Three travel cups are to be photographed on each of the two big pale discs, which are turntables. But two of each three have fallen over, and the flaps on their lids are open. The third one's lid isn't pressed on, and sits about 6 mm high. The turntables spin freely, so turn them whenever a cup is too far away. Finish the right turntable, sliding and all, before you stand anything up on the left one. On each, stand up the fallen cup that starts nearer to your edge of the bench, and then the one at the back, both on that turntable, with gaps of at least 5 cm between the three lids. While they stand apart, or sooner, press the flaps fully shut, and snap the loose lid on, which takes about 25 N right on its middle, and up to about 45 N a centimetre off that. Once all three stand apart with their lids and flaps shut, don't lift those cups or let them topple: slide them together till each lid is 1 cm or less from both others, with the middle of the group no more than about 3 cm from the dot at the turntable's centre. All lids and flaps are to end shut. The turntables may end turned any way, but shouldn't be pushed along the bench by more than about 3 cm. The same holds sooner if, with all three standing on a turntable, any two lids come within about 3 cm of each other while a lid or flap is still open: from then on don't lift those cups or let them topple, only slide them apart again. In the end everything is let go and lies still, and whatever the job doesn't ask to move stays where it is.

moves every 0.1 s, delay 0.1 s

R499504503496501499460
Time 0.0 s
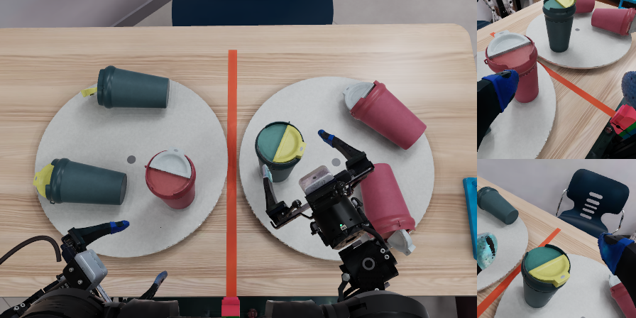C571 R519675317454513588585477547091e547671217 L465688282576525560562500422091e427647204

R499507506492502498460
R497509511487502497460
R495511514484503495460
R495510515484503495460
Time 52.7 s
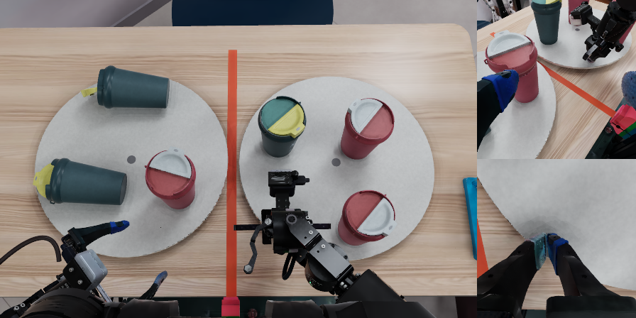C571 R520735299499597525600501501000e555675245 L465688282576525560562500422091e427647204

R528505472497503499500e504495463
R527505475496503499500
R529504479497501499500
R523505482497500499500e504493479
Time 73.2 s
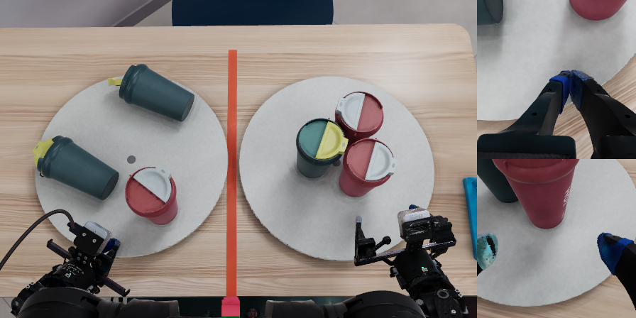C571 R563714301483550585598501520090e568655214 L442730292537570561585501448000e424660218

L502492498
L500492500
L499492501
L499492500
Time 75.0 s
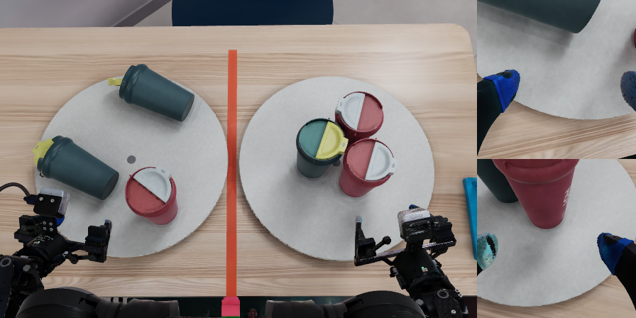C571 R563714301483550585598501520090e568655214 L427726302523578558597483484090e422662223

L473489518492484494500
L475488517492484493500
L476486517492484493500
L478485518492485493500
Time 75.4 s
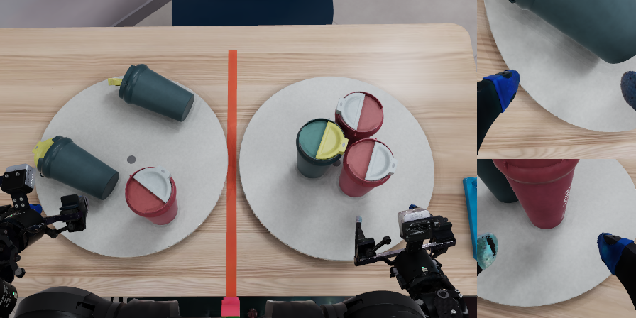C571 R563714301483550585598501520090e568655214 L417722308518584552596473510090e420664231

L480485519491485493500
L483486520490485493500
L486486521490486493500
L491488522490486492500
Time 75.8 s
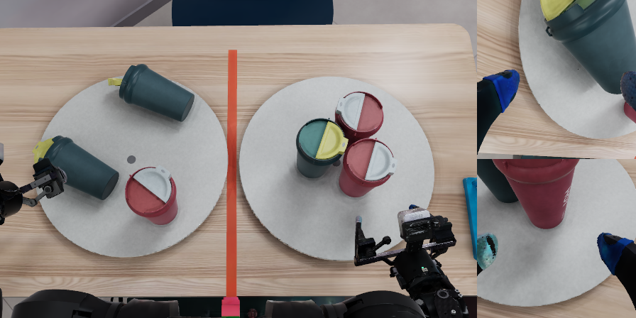C571 R563714301483550585598501520090e568655214 L410716315517589543588467535090e417664241

L493489523491486492500
L497494514495492495500
L498496512494492496500
L500498512490488495500
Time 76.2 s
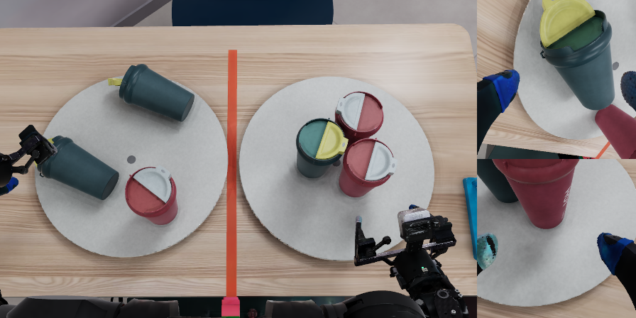C571 R563714301483550585598501520090e568655214 L408712322519591536577464552090e416662253

L500496512494492496500
L505501507494493497500
L508506503492491497500
L511505504493493497500e501496510
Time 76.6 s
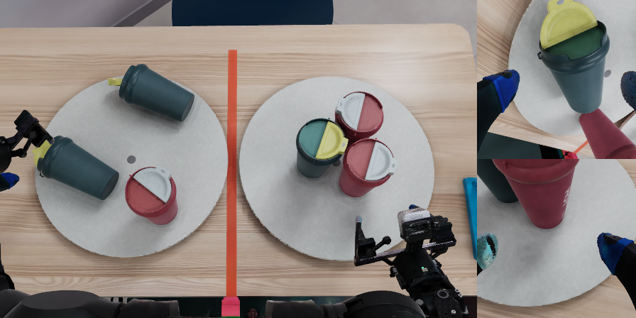C571 R563714301483550585598501520090e568655214 L408711325519594528567467566090e417661260

L506502503496495498500e498495506
L503503501497497499500
L502503500497496500500
L505504500496496500500
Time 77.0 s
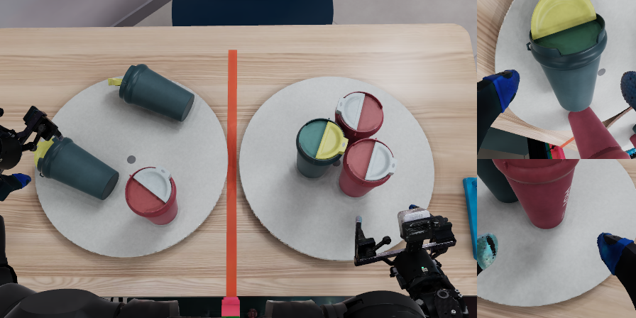C571 R563714301483550585598501520090e568655214 L411713326521595523561469573090e417661263

L506505500497497500500
L505503501
L502502500
hold
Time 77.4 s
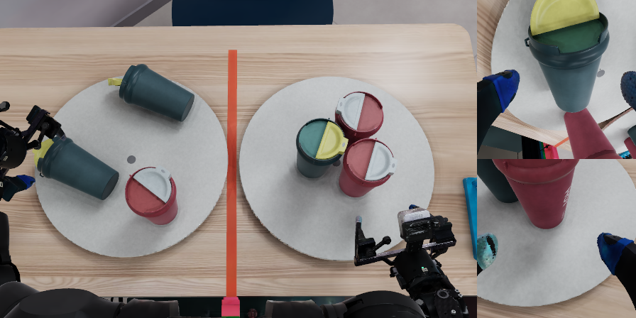C571 R563714301483550585598501520090e568655214 L413714326520596522558471576090e418661264

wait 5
L506505500497498499500
L512511499494496498500
L519520499492495498500
L520526498491494498500
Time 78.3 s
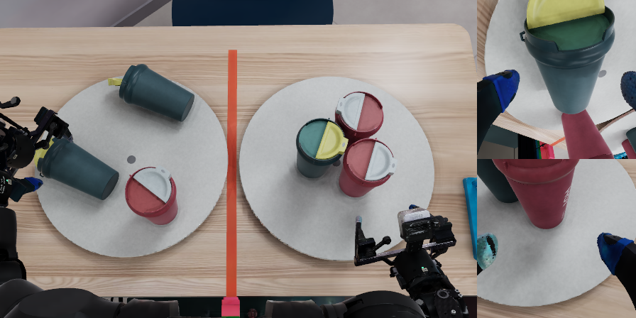C571 R563714301483550585598501520090e568655214 L416717325520597517555475580090e420662265

L513517499495496499500
L506512500497497499500
L503513501498498500500
L504512501
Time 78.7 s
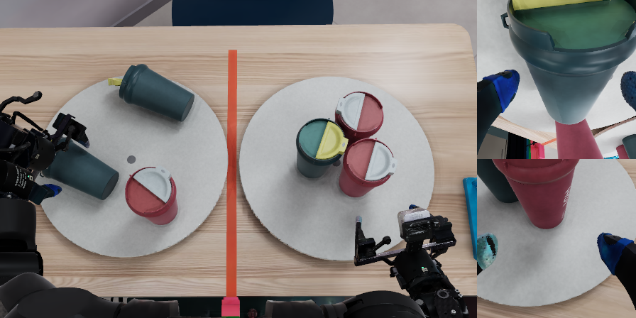C571 R563714301483550585598501520090e568655214 L421725325521597510550480585090e424664269

L504507500499499499500
L500502501500499500468
L500500501500500500468
L500500502500500500481
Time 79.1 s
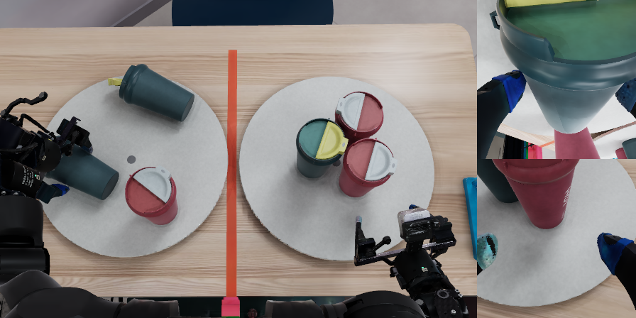C571 R563714301483550585598501520090e568655214 L422727325522597509549481585076e425665270

L499500501500500500484
L499496501503503501484
L499493501506505502484
L500489503511509503490
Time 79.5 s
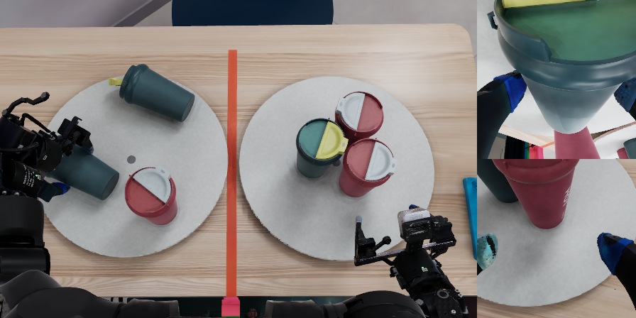C571 R563714301483550585598501520090e568655214 L423727325521597510551481584075e425665269

L498484507515511504490
L499483510516511505490
L500484511516511506490
L500489509513509505490
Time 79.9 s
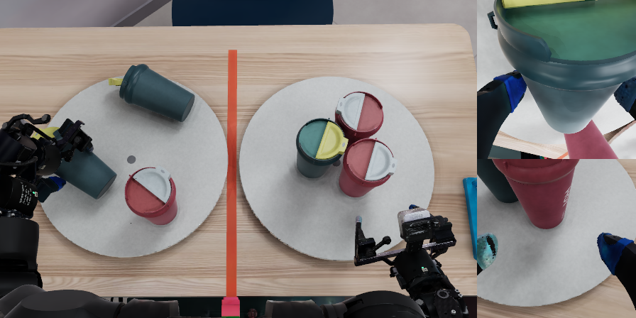C571 R563714301483550585598501520090e568655214 L423723327517595524564470570075e423667262

L500492506510506504490
L499494504505503502490
L499495503
L498495504
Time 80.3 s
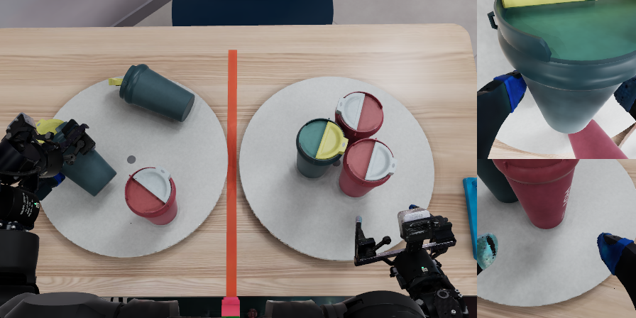C571 R563714301483550585598501520090e568655214 L423721328515593532571467562075e422667258

L498496504
L498496503
L499498502
L499498501
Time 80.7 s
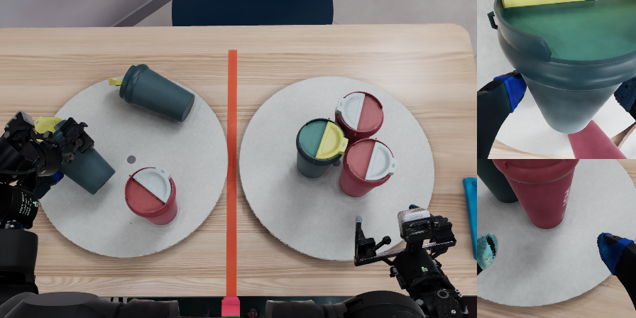C571 R563714301483550585598501520090e568655214 L423721328515593533571467562075e422667258

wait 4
L501498502504502501490
L501498504507504503490
L502496506510507505490
L503495507513510506490
